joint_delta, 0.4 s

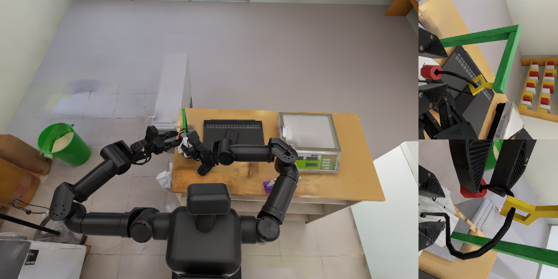R joints 85 -152 -85 -118 -118 20 -53, 459 129 136, 58 50 -64, 64 -77 -2, 36. L joints 53 89 64 -134 91 30 -6, 456 164 222, 59 -67 -45, -75 -66 0, 38. Camera -115 -23 1255, 48 2 -88, 4 -100 0

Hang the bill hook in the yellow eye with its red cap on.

R503544500434498491477501 L497446508481477535467501
